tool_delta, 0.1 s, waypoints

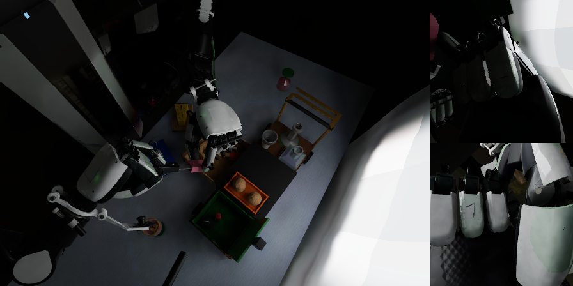R -118 460 150, 32 75 57, -36 66 -66, 14, tips 39 89 66, 40 49 70, 23 74 8, 39 72 -5, 53 72 -17. L -36 523 186, -56 40 -72, 61 -39 -69, 28, tips 30 -100 71, 31 -45 74, 20 -74 9, 32 -73 -5, 47 -73 -20. Camera 717, 0 91 41, 100 0 0

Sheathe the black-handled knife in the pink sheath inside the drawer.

R503500508500500500486t500501500i500499500 L498501500501500501472t500500500i500500500
